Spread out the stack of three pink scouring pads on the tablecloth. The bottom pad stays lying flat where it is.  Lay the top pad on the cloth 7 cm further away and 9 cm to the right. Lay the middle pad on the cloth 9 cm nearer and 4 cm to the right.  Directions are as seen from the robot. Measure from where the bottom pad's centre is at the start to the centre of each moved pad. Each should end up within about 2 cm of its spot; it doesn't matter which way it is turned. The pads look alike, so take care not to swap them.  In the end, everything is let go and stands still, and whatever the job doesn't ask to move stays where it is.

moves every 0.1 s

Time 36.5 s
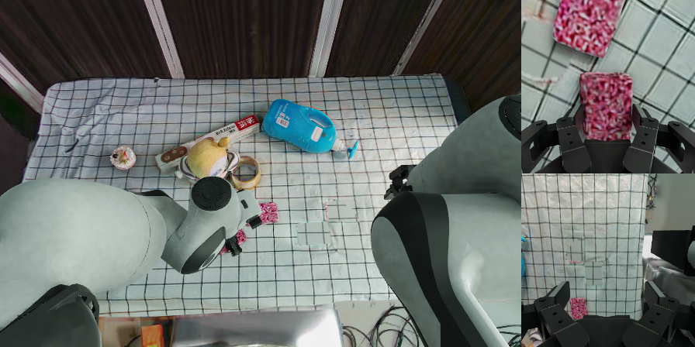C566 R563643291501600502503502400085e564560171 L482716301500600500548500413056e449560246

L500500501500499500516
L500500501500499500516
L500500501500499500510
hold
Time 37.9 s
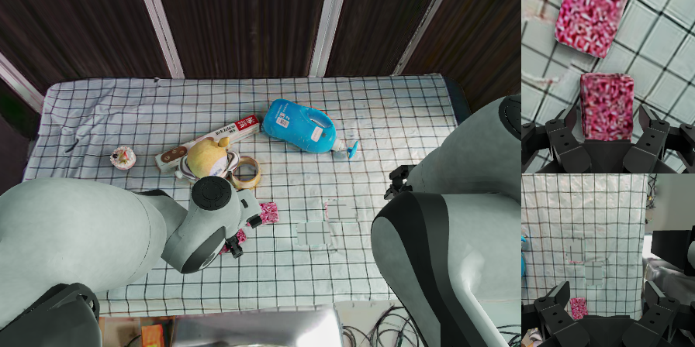C566 R563643291501600502503502400085e564560171 L482716301500600500549500413072e449560246

L500500500500500500460
L500500500500500500460
L500500500500500500460
L500500500500500500460
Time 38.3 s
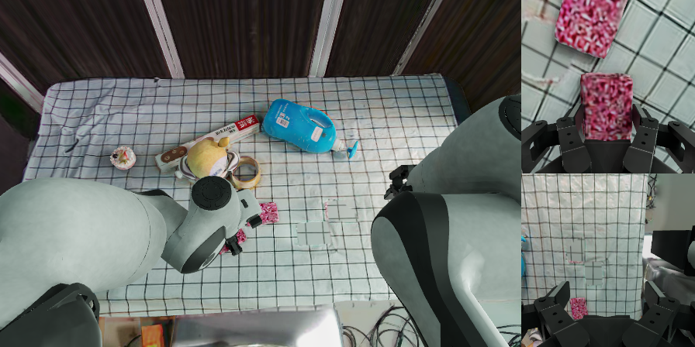C566 R563643291501600502503502400085e564560171 L482716301500600500549500413056e449560246

L500500500500500500460
L500500500500500500460
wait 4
L501489499
L501478497
L507474484
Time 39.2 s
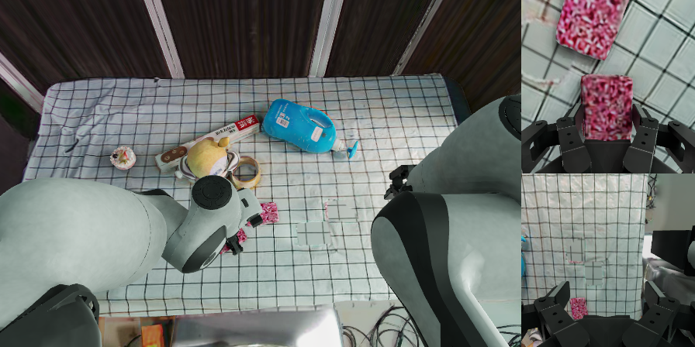C566 R563643291501600502503502400085e564560171 L483715301501600500550500413056e449560245

L512471470
L509473468
L507479461
L503484459
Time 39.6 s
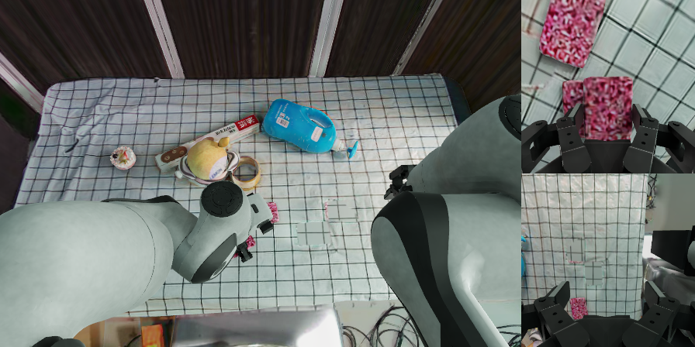C566 R563643291501600502503502400085e564560171 L488711295501600500549499413056e450557239

L503488460
L502490465
L502490470
L501490475
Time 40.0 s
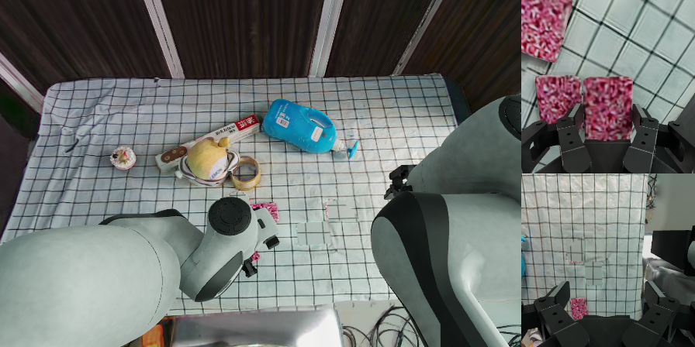C566 R563643291501600502503502400085e564560171 L491710287500600498548498412056e451556235

L500491478
L499491481
L499491482
L499491483
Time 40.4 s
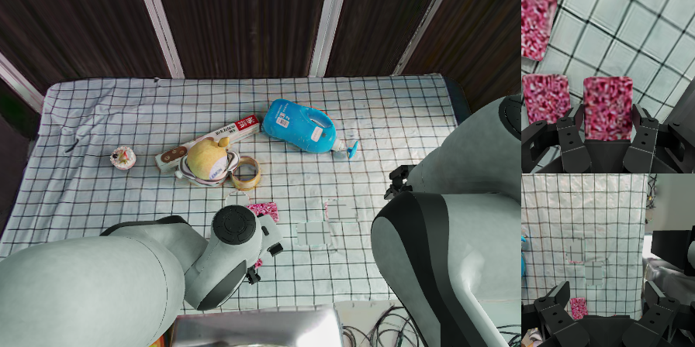C566 R563643291501600502503502400085e564560171 L493710283500600498548498412056e452556233

L499491483
L498491484
L496491487
L495491489
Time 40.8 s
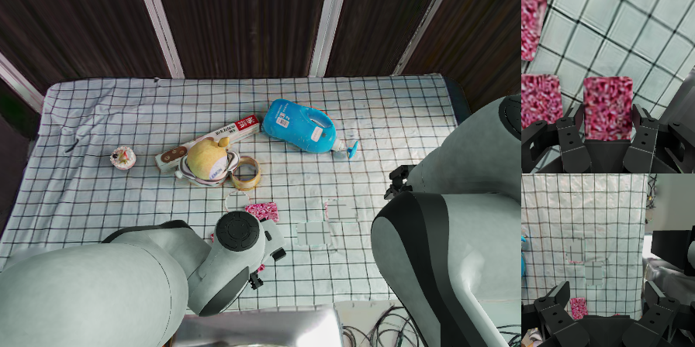C566 R563643291501600502503502400085e564560171 L494710281500600498548498412056e452555232

L494491492
L494491492
L494491493
L494491493
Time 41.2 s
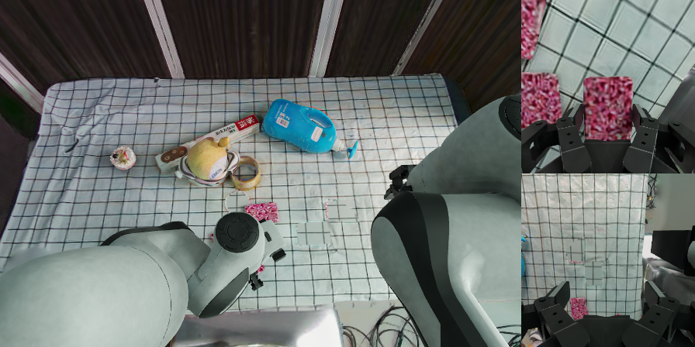C566 R563643291501600502503502400085e564560171 L494710280500600498549498413056e452555231

L494491494
L496492497
L497493500
L499496502
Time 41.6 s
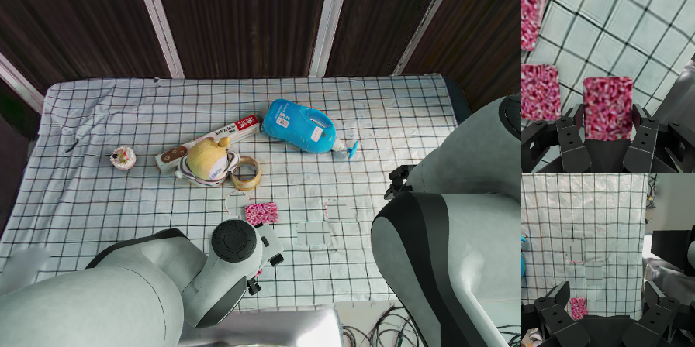C566 R563643291501600502503502400085e564560171 L492708278500600500550500413056e452554226

L501499502
L502502502
L502503501
L502503501
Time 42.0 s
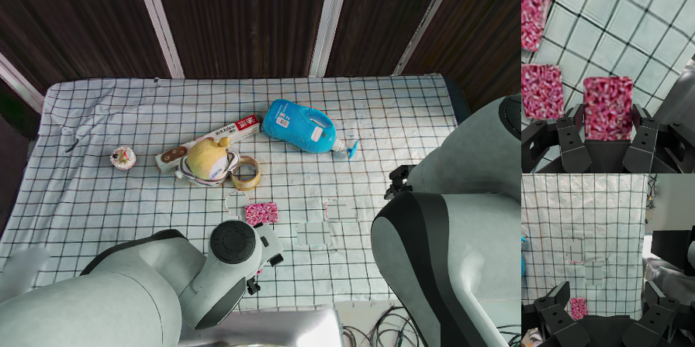C566 R563643291501600502503502400085e564560171 L492707279500600501549501413056e452553225

L502503501
L502503501
L502503501
L502503501
L502503501
L502511501
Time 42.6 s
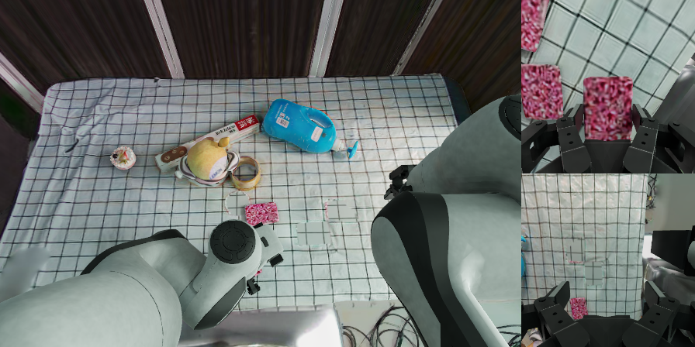C566 R563643291501600502503502400085e564560171 L492707279500600501549501413056e452554226

L502517502
L502519502
L501520503
L501518504
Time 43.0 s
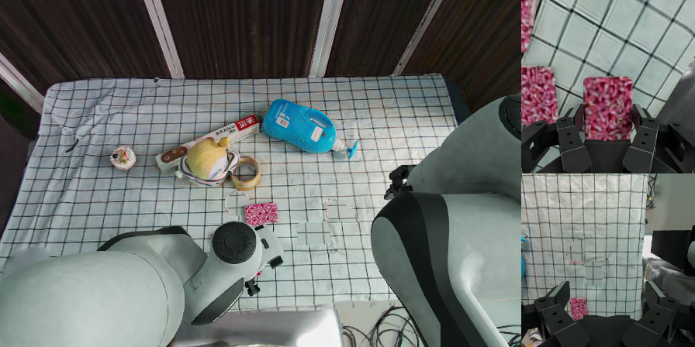C566 R563643291501600502503502400085e564560171 L492711278500600500548500412056e452555231

L502515504
L503512503
L504511502
L504507502
